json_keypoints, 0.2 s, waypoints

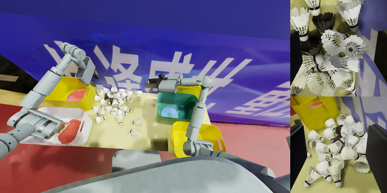R 549 -138 376, 45 77 -45, 77 -59 -25, 50. L 719 232 253, 17 -6 -98, 94 -28 18, 62. Base. Head -11 58. Camera 170 -13 850, 51 -15 -85, -18 -98 6
{"right": {"points": [495.6, -230.8, 430.5, 522.5, -117.5, 385.1, 576.3, -158.9, 367.8]}, "left": {"points": [697.9, 238.8, 370.5, 757.3, 220.7, 260.0, 680.3, 243.2, 245.1]}, "base": [0.0, 0.0, 0.000], "head": [-0.192, 1.012]}

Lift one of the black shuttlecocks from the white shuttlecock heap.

{"right": {"points": [494.3, -230.3, 430.7, 522.3, -117.4, 385.1, 575.7, -159.1, 368.0]}, "left": {"points": [697.9, 231.3, 371.7, 758.4, 215.9, 261.2, 679.5, 234.9, 246.2]}, "base": [0.0, 0.0, 0.001], "head": [-0.192, 1.008]}
